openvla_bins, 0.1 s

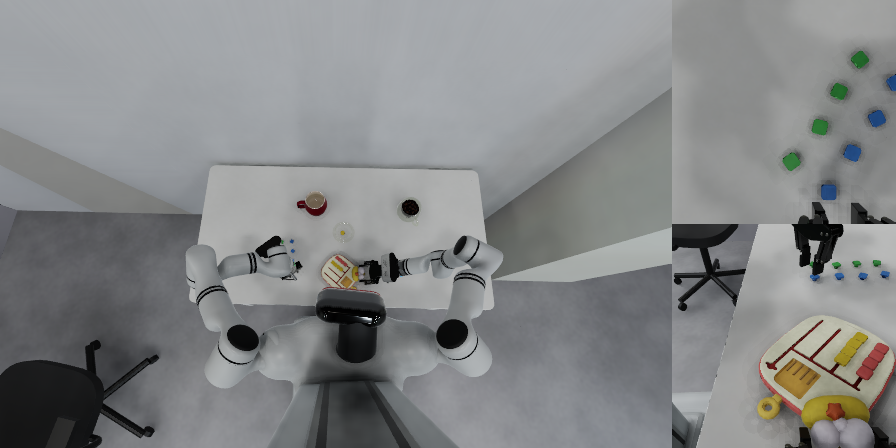R 108 194 1238, -70 21 68, 1 -95 31, 52. L -167 190 1226, 1 30 95, 83 -54 16, 26. Camera 1264, 0 -30 -95

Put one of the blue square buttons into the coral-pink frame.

128 128 128 128 128 128 191 127 127 131 128 128 128 109
